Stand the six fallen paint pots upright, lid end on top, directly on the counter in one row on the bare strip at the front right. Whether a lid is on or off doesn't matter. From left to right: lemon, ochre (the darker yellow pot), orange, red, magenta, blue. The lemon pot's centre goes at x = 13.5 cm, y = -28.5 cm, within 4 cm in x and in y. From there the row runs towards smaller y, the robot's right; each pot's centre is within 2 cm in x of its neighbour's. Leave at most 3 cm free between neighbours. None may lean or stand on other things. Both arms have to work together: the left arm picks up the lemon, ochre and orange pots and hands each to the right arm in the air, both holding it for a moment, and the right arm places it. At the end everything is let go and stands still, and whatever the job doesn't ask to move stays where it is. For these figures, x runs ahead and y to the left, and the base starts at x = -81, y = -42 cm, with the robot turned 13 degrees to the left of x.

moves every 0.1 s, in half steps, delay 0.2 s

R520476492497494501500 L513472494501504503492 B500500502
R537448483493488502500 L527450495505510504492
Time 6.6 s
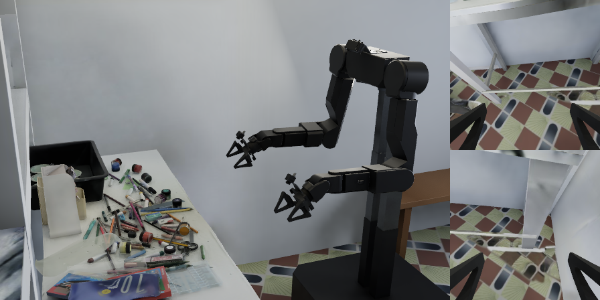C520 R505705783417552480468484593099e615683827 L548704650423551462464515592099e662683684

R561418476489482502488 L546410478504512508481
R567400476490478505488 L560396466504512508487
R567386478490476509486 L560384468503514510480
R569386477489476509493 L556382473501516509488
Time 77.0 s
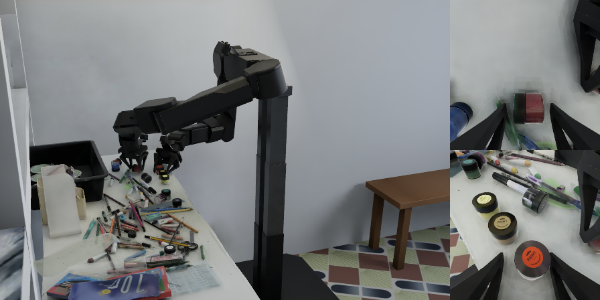C520 R434696729470549419406500535053e491677833 L410694733507598519593501462051e449613677

R498494499
R498494499
R498494499
R500496500
R501496498
hold
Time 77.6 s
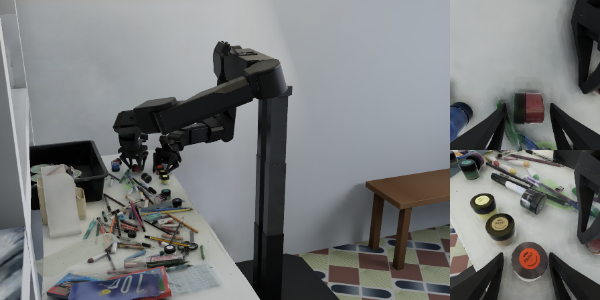C520 R433696729469549419406499535053e490676833 L410694733507598519593501462051e449613677

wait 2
R507482515 L500498500500500500469
R512466532 L500498500500500500469
R520446545496496507507 L500498500500500500481
R528446554494492513507 L500498500500500500492
R524464540496494507500 L500498500500500500492
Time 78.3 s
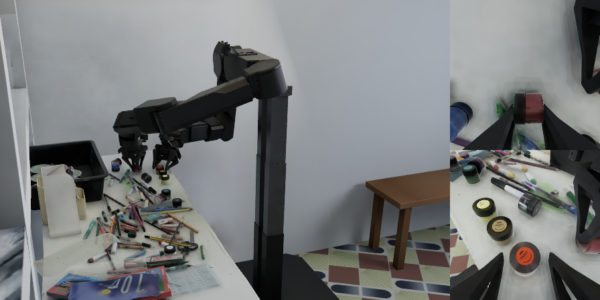C520 R433692732468549418406498535054e491675836 L410694733507598519593501462029e449613677

R519474530491492514500 L500472500500500500492
R520472522482486521500 L500446500
R519482532486484523500 L496424494511506512490
R512480532486484523500 L493410489520512522490
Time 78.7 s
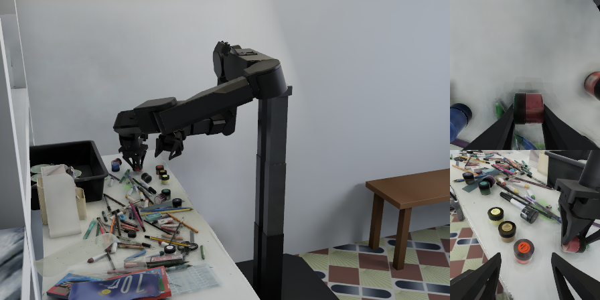C520 R437682739469535411405489529059e493670845 L411692735509598520593499463029e450612674

R506476519485482520500 L505424480528516524490
R502474511485482518500 L507436486529518527490
R487478495483482518500 L519440494531520526490
R471478480482480517500 L523446489530520525490
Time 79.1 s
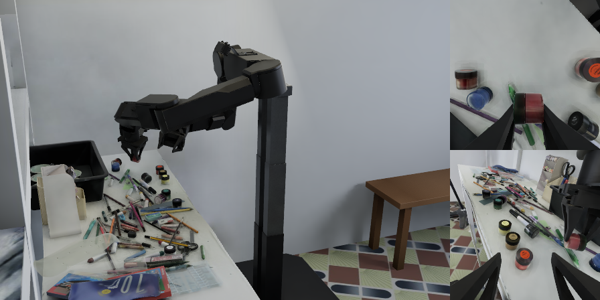C520 R439675742478517404404477518059e491666850 L409679731496594533588519456029e454609662

R464484464481478513500 L532454481530520523490
R467492453480476504500 L530456474528520524490
R468496445481474494500 L534458467525522525490
R468496440483474488500 L534460463524524527490
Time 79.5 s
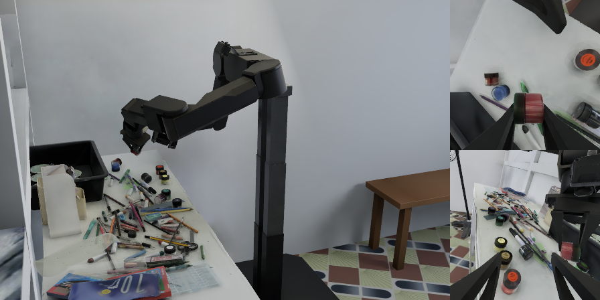C520 R434668738491501400405469509059e482665847 L411672727487586549578539451029e461610649

R469494443487476483500 L541464455521524524490
R473494444489476475500 L543468449519524525490
R482496447491476471500 L546470446514526526490
R486498449494478468500 L552476442511528523490
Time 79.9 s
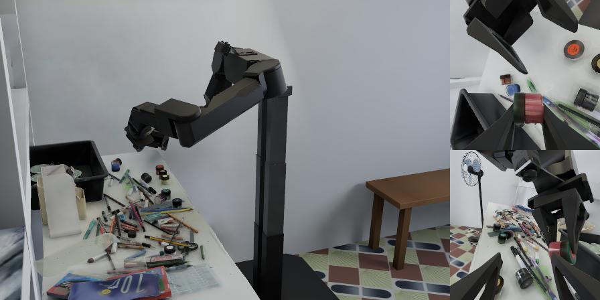C520 R429665727509490401403476494059e467667837 L415665720480574564560561449029e473609635

R493502451498480468500 L550476439505528523490
R498504451502482469500 L545470435500526523490
R501506466503488480500 L533474459499518516490
R506506464502492488500 L529472457495512513490
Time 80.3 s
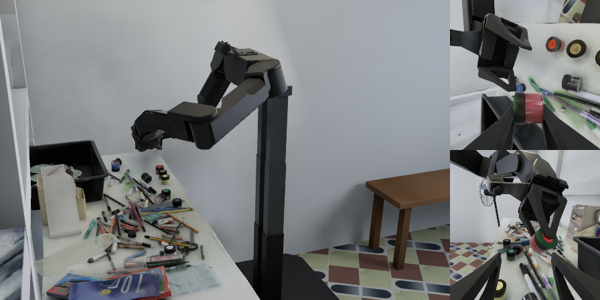C520 R427662718521482404402495479059e457667826 L423661708481566573538574444029e485606624

R511502457500494487500 L537474454495516515490
R514496452498494489500 L538476452495514513490e557482469
R516496455500496494500 L520496479497504508490e529502484
R514496460 L508512520
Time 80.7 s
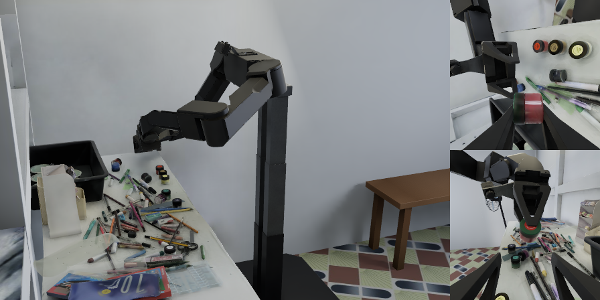C520 R427661712525480405403503474059e453667820 L429658699483566573524575438029e493603619

R515494463 L509518535
R516494474 L508508532502506501490
R514496477 L509498518
R512496479 L506494508
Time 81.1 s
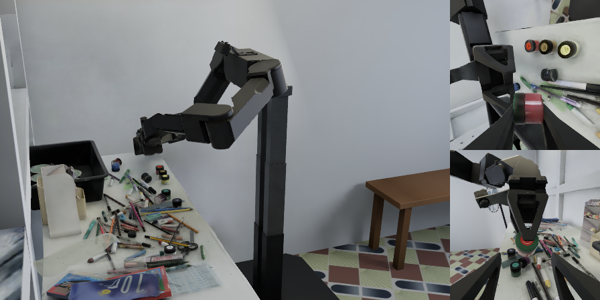C520 R429660705525481405404505474059e452668815 L430661698482567572524574437029e496604618

R512494477 L506492508
R514494477 L506492508
R512498483 L506492508
R512498483 L504494506
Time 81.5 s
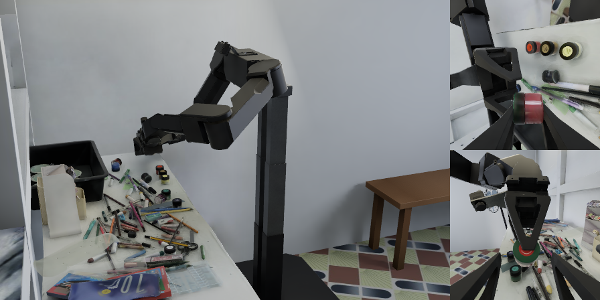C520 R430660701525481405404505474059e452668812 L430661699483567573523574437029e495605618

R511498481 L503496503
R514496479
R512498485
R510500491
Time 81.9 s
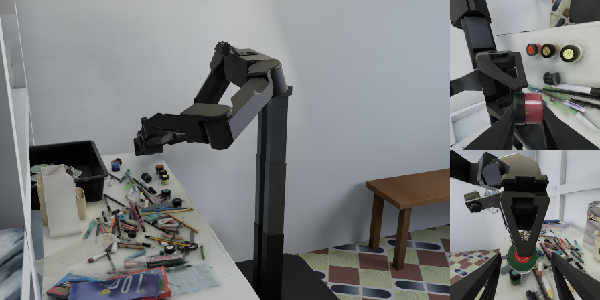C520 R430659700525480405404505474059e452669811 L431661700483566573522575437029e495605618

R508502494
R508502494
R508502494
R508502494
R506500494
R503500497
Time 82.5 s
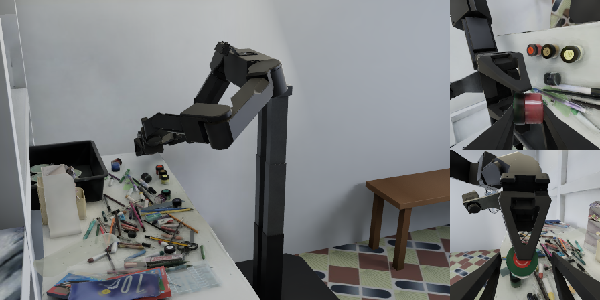C520 R431659699525480405404505473059e452669810 L431661700483566573522575437029e495605618

hold
hold
hold
R500500500500500500463
R500500500500500500463
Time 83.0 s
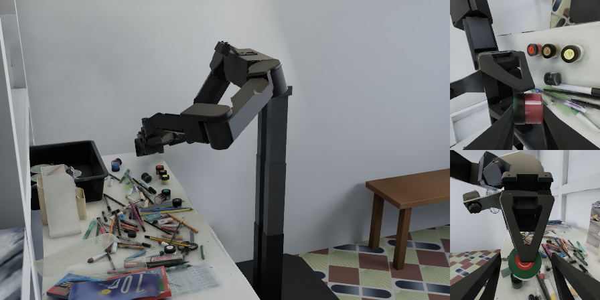C520 R431659698526480405404505473059e452669810 L431660700483566573522575437029e495605618

R500500500500500500475
R498500499500500500490
R498500499500500500490
R498500499500500500490
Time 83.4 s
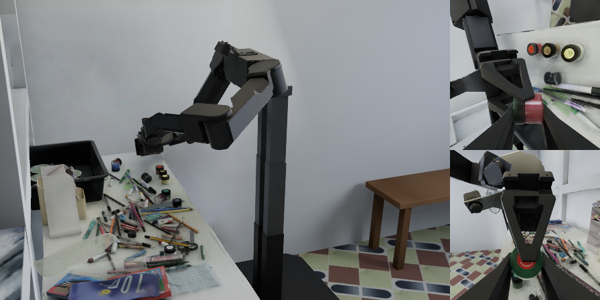C520 R432659698526480406404505472032e452669809 L431660700483566573522575437029e495605618

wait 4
L500500500500500500514
L500500500500500500514
L500500500500500500511
R504496501
R504496501
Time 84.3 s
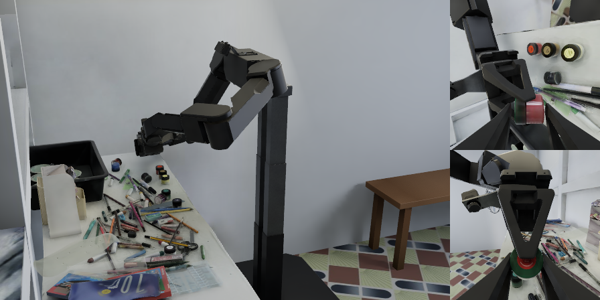C520 R431660698526480405404506473032e452669809 L431660700483566573522575437040e495605618

R504496501
R502496501
R497508522 L504486482
R491520545 L508470465
R487534568513510498490 L510468440490506503500
R481544585528522499490 L508468422483510507500
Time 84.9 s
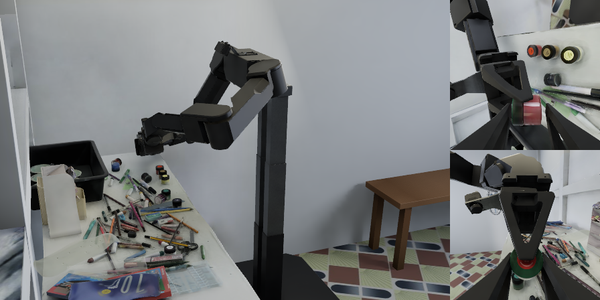C520 R432659700528478407405505470032e453669813 L432659699485566574522575437041e497603617

R500526568517514500490 L504482444486504504500
R512508551516512503490 L507504456482508502500
R509504548523520502490 L513518458476518502500
R516508569527522501490 L512518453473520504500
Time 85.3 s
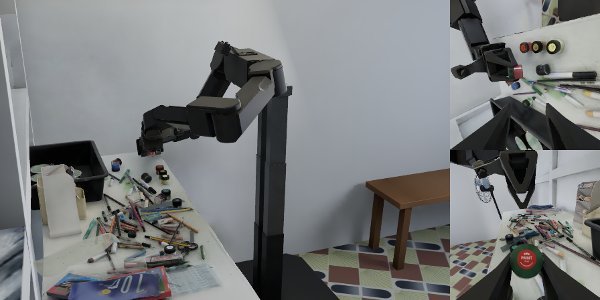C520 R428667711516493402402509483032e457668824 L433654689486572568514570430041e501598615

R515518577529522502490 L508520448472520503500
R514510570527522503490 L511528451472518501500
R515504567527522503490 L507530449472516503500
R518510565529522502490 L507530449472518503500
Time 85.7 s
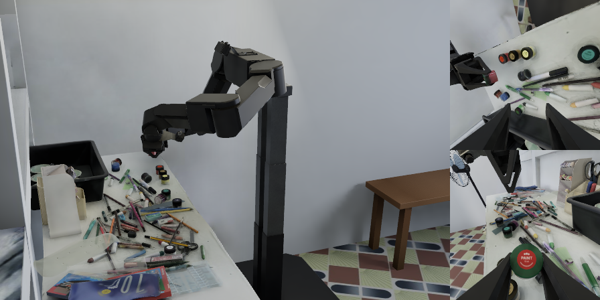C520 R428671721500513401401510502032e465666835 L437658682495583556498555417041e501594615

R516514565529520502490 L507528449472518503500
R514520558527520503490 L505530449472518503500
R511528553528520504490 L506530451472518503500
R513538543525518500490 L506532453472518503500
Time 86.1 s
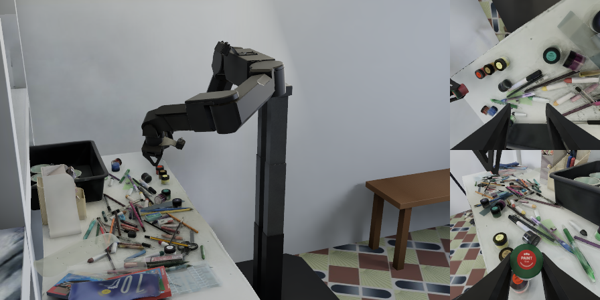C520 R428675734481536408403506523032e474664845 L439664674499593536480535409041e500591615

R510542533523516502490 L506534458472518503500
R507554523515510501490 L506538464472518503500
R508556513506504500490 L505540474474520502500
R507548511505502498490 L501524490485514499500
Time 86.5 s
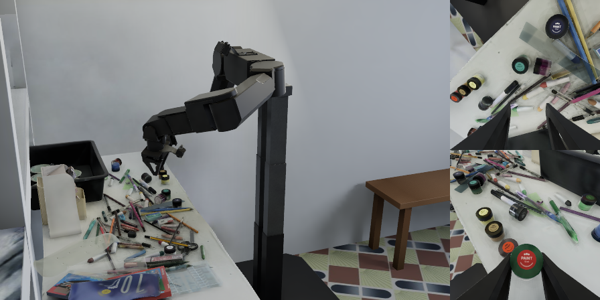C520 R429682740471548417406501534032e479664849 L441670666499598519468518407041e499590616

R506548506504502495490 L500528494487512500500
R508540501 L499534489482512502500
R509542499 L505540493484512499500
R509534503 L503526497492508499500e487516506
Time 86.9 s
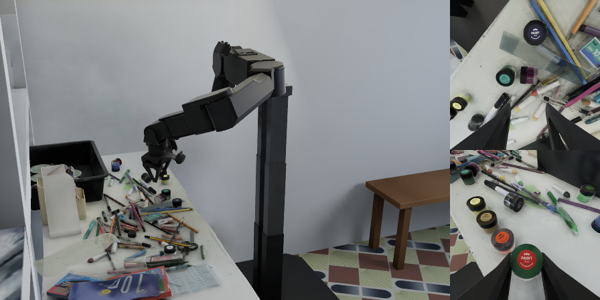C520 R428688741469548418406499535032e481664849 L441676663499600507458505409041e496591617

R509526503 L504526499e493520502
R509522503 L505528498
R510520501 L499524496
R510520501 L494522492
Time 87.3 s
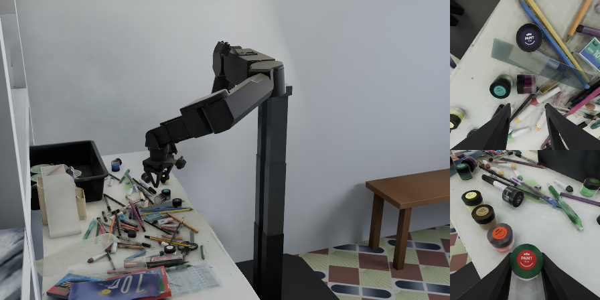C520 R428692741469548418406500535032e481665848 L442681663499600501453501412041e493593618

R510520501 L496522492
R510520501 L496524492496498499500
R510520501 L496524494
R512516502 L496518494
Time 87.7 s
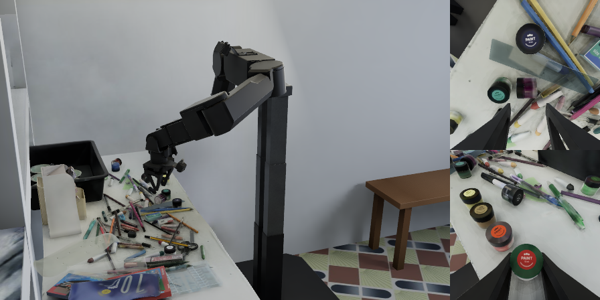C520 R428693741469548418406500535032e481665848 L442683663498600502453501412041e493594619

R511514504 L498512493
R509514503 L499510491
R509514503 L498510493
R509514503 L498510493
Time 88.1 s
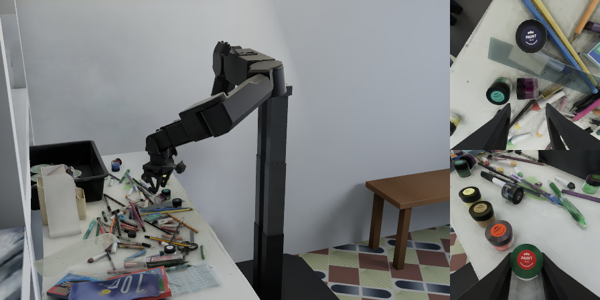C520 R428693741469548418406500535032e482666847 L442684664498600502453501412041e492595619

R508510503 L498510493
R506508502 L500508494
R506508502 L501504496
R506508502
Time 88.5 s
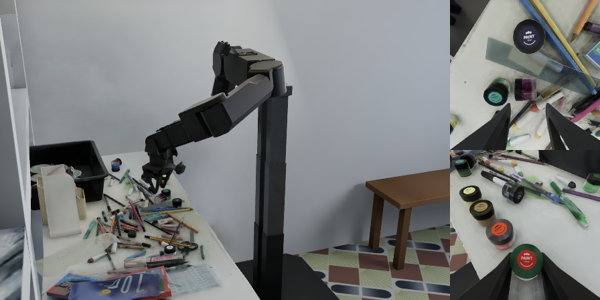C520 R428694741469548418406500535032e482666847 L441685663499600501453500412041e492595619

R506508502
R506508502
R506508502
R506508502
R506508502
R506506502
R506506502
R502504501501500498522 L499510502501498498500
R497502501500500500522 L501520503
R496498501498500499517 L501526503
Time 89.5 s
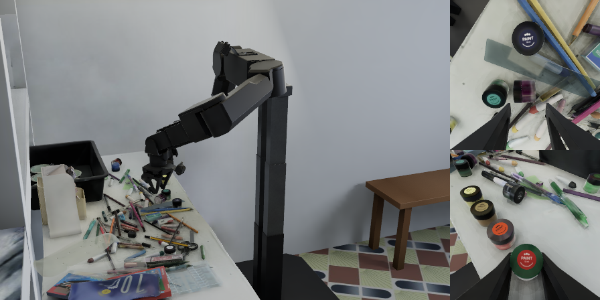C520 R429694741469549418406500535037e482666848 L441686663499600501454500411041e492596619

R488486498 L504524501
R486486497 L501516498
R486486497 L500512500
R486486497 L498512499
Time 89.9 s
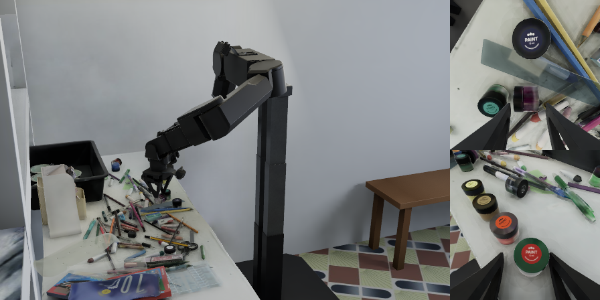C520 R430696741471550418406501535052e483666848 L442691663500600501454501411041e490598620

R486486497 L500512500
R487488500 L501512498
R487488500 L501512498
R490490499 L500508500e502514501
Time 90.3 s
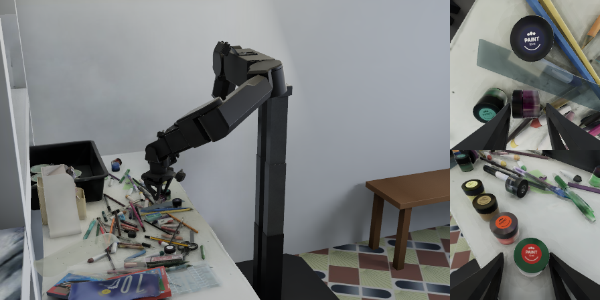C520 R430696741471550418406501535052e483666848 L442693663500600501454501411041e490600621

R494490498 Le503512499
R498492499
R498494499 L494492500
R498494499 L492490497
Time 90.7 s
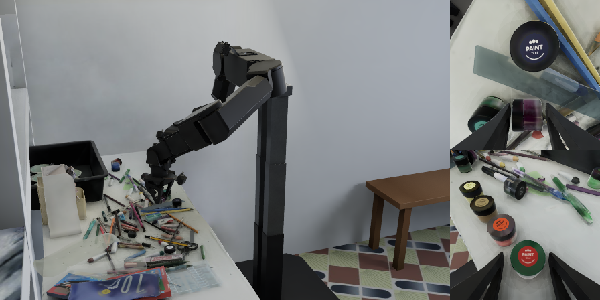C520 R429696741470549418406501535053e482666847 L443695663501600500454501411041e490602621

R498494499 L494492498
R500496500 L495494496
L497494497
L496496499
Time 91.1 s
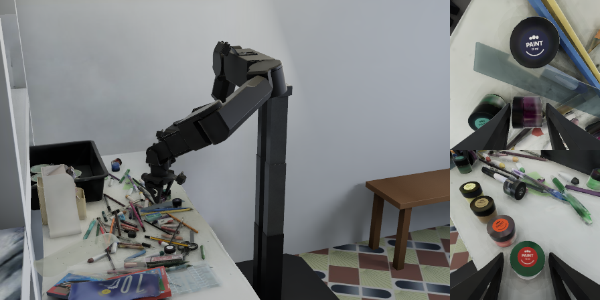C520 R429695741470549418406501535053e482666847 L442695663500600501454501411041e490602621

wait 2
R504480512 L501498498498498499479
R509462524 L500498500498500499479
R513438530497496509507 L501498503500500500488
R520432533493492514507 L500498500500500500492
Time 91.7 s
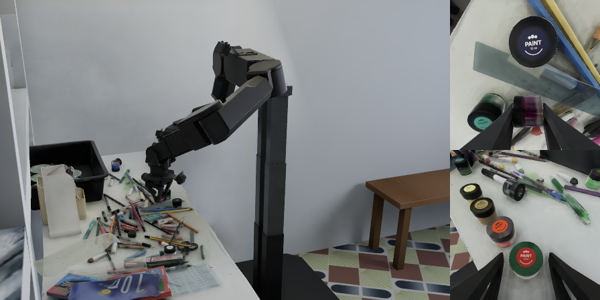C520 R429693742470549418406502535053e482665848 L442695663500600500454500411031e490602621

R519458519494492511500 L499498502500500500492
R511470504493490514500 L498474495500500500492
R509476493486486521500 L495450490
R503480492488486523500 L489424490505496504490
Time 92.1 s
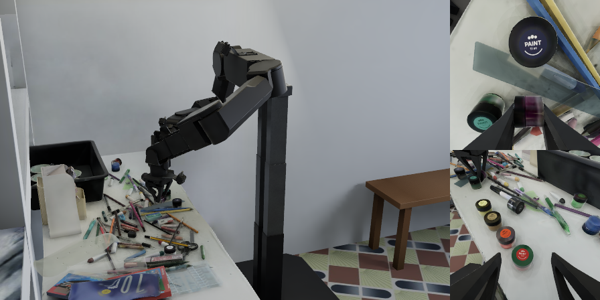C520 R430681745470540413405496531058e483660854 L442694662501600500455500411029e491600620

R496488494491488520500 L494416494509494505490
R494494494492490516500 L501426498509494505490
R486494487488488517500 L501434509517488506490
R489492477485484520500 L502436520528482505490
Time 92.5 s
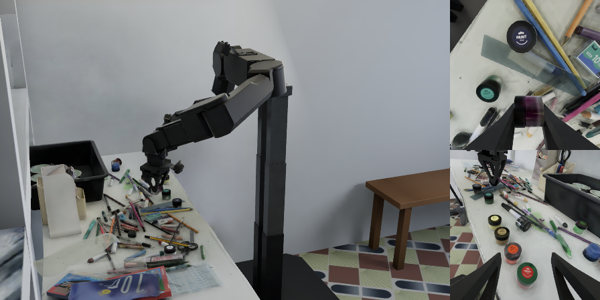C520 R432676743474527407404485523058e482660854 L440682660500600503458502409029e494595618

R483492469483482518500 L497442527530478506490
R491492459480480514500 L491448533528476505490
R487492453481478512500 L490456547528478503490
R487494451481476506500 L493462551529480502490
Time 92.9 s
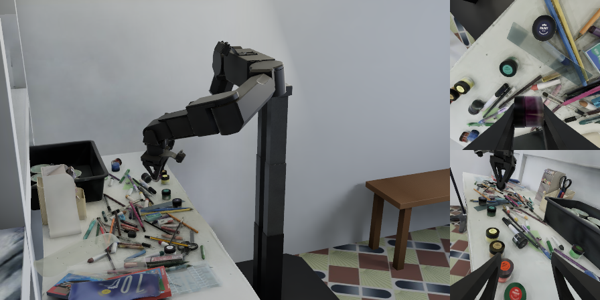C520 R429671738484508402405472513058e476661850 L439670665495597523474521406029e501593615

R484490448482474498500 L498470550530480498490
R485490446484474492500 L500478549531480496490
R487492447488474485500 L498480548530480493490
R489492445489476477500 L498478548530480493490
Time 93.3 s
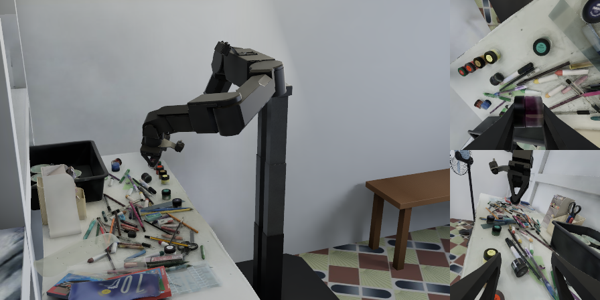C520 R427666728503493400404471499058e466663841 L436662674490590542489541409029e502594614

R494496449494478475500 L496480549530480493490
R497500453497478472500 L498482550530482492490
R501502456500480470500 L497486552530484492490
R499504455502482471500 L494490555530484492490
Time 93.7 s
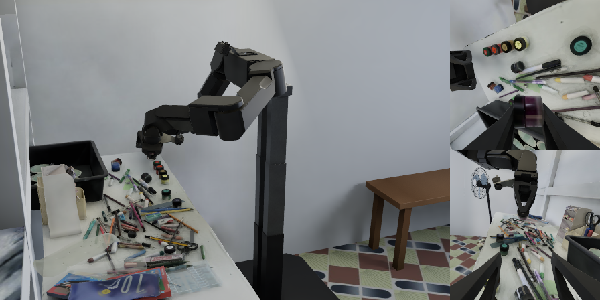C520 R427663720517484403402485485058e457664831 L434658681486581556505557418029e503597614

R509504448502484477500 L493502563527486488490e483548511
R511504443503490484500 L490512566525488490490e476554515
R514502460501494490500 L496510554517494493490
R514502465 L496518537506498496490
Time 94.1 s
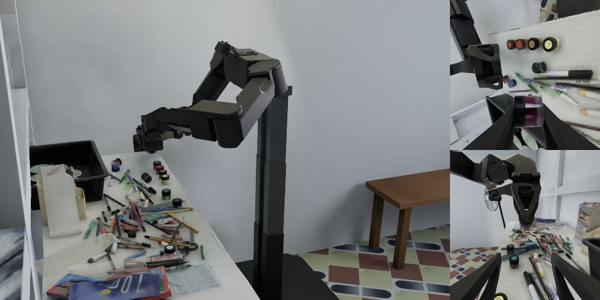C520 R427661712525480405403502474058e450663823 L432656691482570569519572433029e502603615

R509504467 L492518529
R516498461 L493522538
R514498473 L499518527
R512500479 L501512511
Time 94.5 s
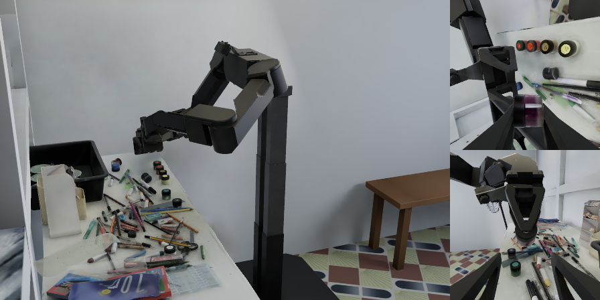C520 R429660705525480405404505473058e449665817 L430659699482567572521575437029e498608617

R509500480 L502508501
R512498477 L502508501
R512498477 L504508501
R510500482 L501504503
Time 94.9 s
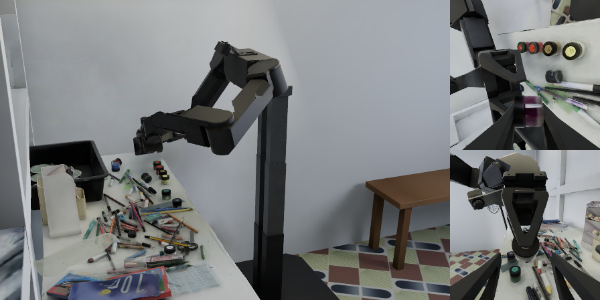C520 R429660702525480405404505473058e449665814 L430660700482566573521575437029e497609618

R510500484
R510502482
R511502481
R510502484
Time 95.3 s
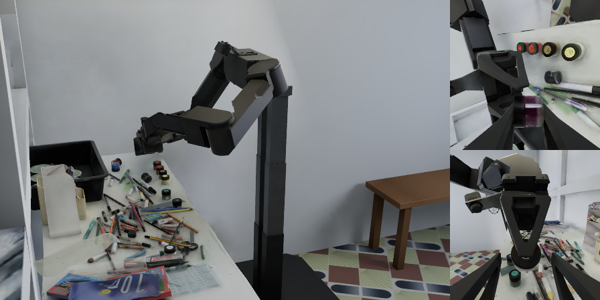C520 R430659700525480405404505473058e449666812 L430660700482566573522575437029e497609618

R507504492
R504506495
R504506495
R504506495
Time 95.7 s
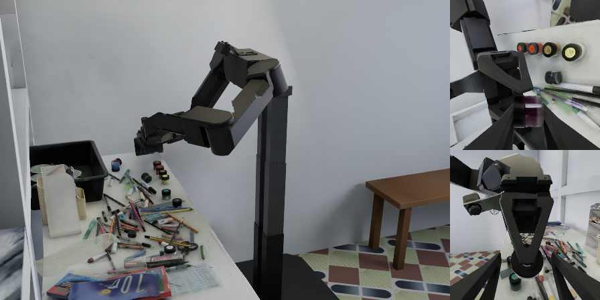C520 R431658698526479406404505473058e449666811 L430660700483566573522575437029e496609618

R504506495
R504504495
R503502497
hold
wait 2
